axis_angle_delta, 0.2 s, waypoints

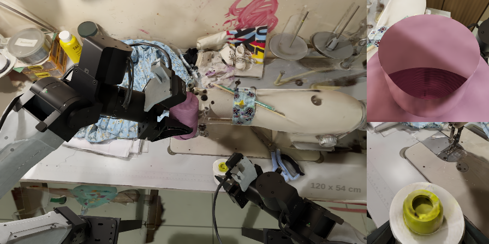R 178 -89 77, 52 64 -57, 78 -63 1, 54. L 242 22 289, 4 -85 -52, -98 -14 15, 53. Camera 55 -3 723, 38 6 -92, 6 -100 -3

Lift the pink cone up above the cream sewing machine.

right position: 1.5 1.8 0.8; rotation: 0.77 -0.57 -0.26 9.7; gripper: 4.4
left position: 0.5 -0.9 3.5; rotation: -0.63 -0.74 -0.22 8.9; gripper: 4.3
